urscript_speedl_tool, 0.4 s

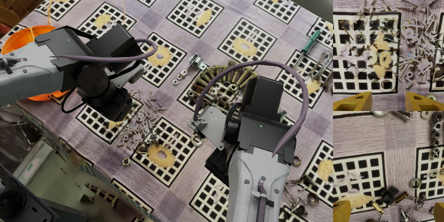R 138 630 160, 7 98 18, 66 -18 73, 69. L -116 650 271, 11 99 8, 82 -4 -57, 28. Camera 749, 0 93 37, 100 0 0

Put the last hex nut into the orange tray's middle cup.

speedl(in_tool([-0.001, 0.000, -0.001, 0.00, 0.00, -0.01]), a=5) # right
rq_move(64) # right
speedl(in_tool([-0.074, 0.112, 0.047, -0.06, -0.02, 0.27]), a=5) # left
rq_move(179) # left
